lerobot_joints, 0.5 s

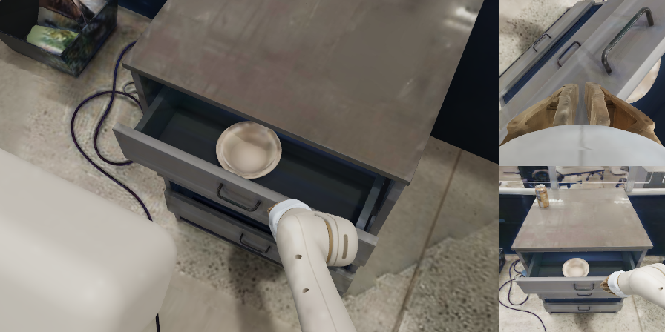R joints -51 34 75 98 -22 42 -116, 465 -119 -148, 37 41 -83, 52 65 56, 6. Camera 43 -254 917, 42 19 -89, 42 -91 0
{"j1.pos": -51.1, "j2.pos": 34.1, "j3.pos": 75.1, "j4.pos": 98.3, "j5.pos": -21.9, "j6.pos": 42.2, "j7.pos": -115.8, "grip.pos": 4}

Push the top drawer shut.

{"j1.pos": -49.4, "j2.pos": 41.1, "j3.pos": 73.3, "j4.pos": 93.3, "j5.pos": -22.6, "j6.pos": 33.3, "j7.pos": -116.9, "grip.pos": 4}
